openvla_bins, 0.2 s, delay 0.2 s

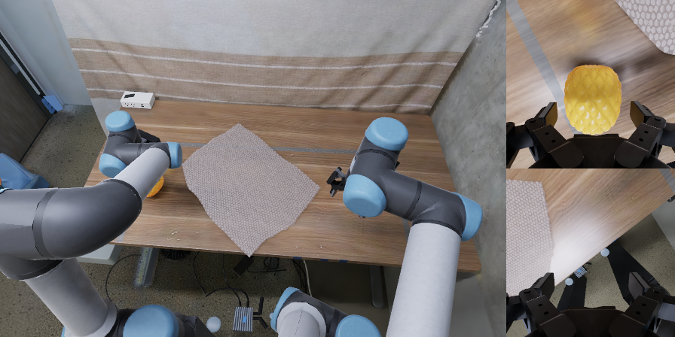R 257 96 835, -2 57 82, 73 57 -38, 85. L -392 25 1141, 1 57 82, 88 38 -27, 85. Camera 1046, 0 -57 -82

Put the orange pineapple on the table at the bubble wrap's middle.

128 128 128 128 128 128 255 128 133 134 128 128 128 255
